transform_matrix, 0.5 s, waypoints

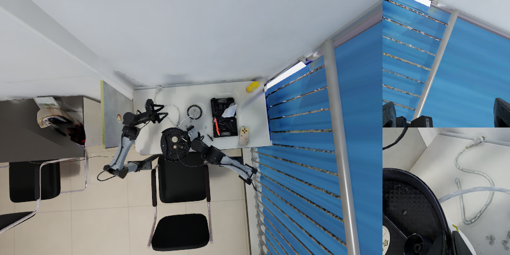R 261 -29 348, 56 62 -55, 56 -77 -30, 6. L 395 86 428, 29 -96 -2, 39 10 92, 76. Camera 249 -73 1207, 5 1 -100, -4 -100 -1
right matrix: 0.614 0.556 0.560 0.261 0.137 -0.774 0.618 -0.029 0.777 -0.302 -0.552 0.348; gripper: 0.006
left matrix: 0.876 0.387 0.287 0.395 0.270 0.099 -0.958 0.086 -0.399 0.917 -0.018 0.428; gripper: 0.076

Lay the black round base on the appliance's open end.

right matrix: 0.613 0.567 0.551 0.259 0.131 -0.760 0.637 -0.033 0.780 -0.318 -0.539 0.344; gripper: 0.000
left matrix: 0.878 0.383 0.288 0.396 0.270 0.102 -0.958 0.086 -0.396 0.918 -0.014 0.428
